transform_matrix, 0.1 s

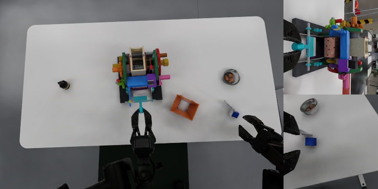R 290 -415 77, 51 10 -85, -84 28 -47, 35. L 343 1 101, 89 3 -46, 4 -100 0, 18. Camera 284 -8 867, 17 1 -99, -3 -100 -1
right matrix: -0.190 -0.837 0.513 0.290 -0.954 0.281 0.105 -0.415 -0.232 -0.470 -0.852 0.077; gripper: 0.035
left matrix: 0.459 0.039 0.887 0.343 0.021 -0.999 0.033 0.001 0.888 0.004 -0.460 0.101; gripper: 0.018

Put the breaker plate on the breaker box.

right matrix: -0.223 -0.822 0.523 0.294 -0.944 0.316 0.094 -0.422 -0.242 -0.473 -0.847 0.072; gripper: 0.036
left matrix: 0.456 0.057 0.888 0.350 0.034 -0.998 0.046 -0.002 0.889 0.009 -0.457 0.101; gripper: 0.003
